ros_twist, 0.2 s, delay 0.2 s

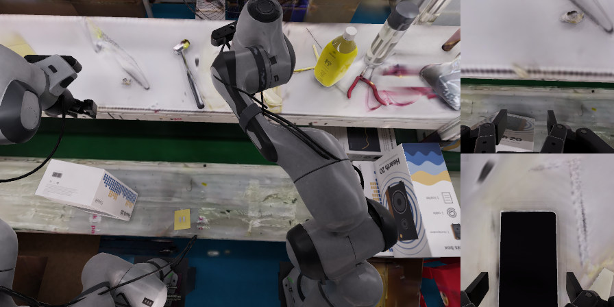R 622 3 487, 25 15 -96, 52 -85 0, 88. L 452 437 529, 25 0 -97, 0 -100 0, 51. Camera 73 2 1204, 37 1 -93, 3 -100 0

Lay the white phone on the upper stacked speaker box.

right_twist: {linear: {x: 0.001, y: 0.000, z: -0.031}, angular: {x: 0.00, y: 0.00, z: 0.00}}
right_gripper: {position: 0.088}
left_twist: {linear: {x: 0.001, y: -0.002, z: 0.000}, angular: {x: 0.00, y: 0.00, z: 0.00}}
left_gripper: {position: 0.050}
